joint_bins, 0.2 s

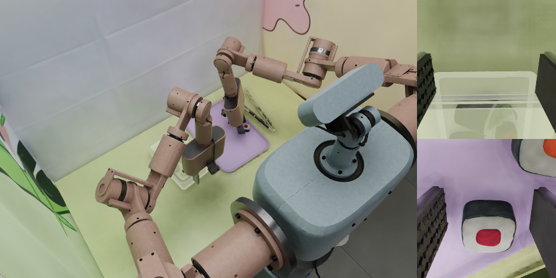R joints -30 93 46 -41 31 106 -17, 468 -219 20, -18 -18 -97, 72 -70 0, 46. L joints 17 102 143 69 -57 -119 -70, 353 51 98, 0 1 -100, -7 100 1, 57. Camera -147 418 1180, 45 -35 -82, -61 -79 0

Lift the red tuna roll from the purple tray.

128 128 128 128 128 128 128 73 128 128 128 128 128 128 128 178
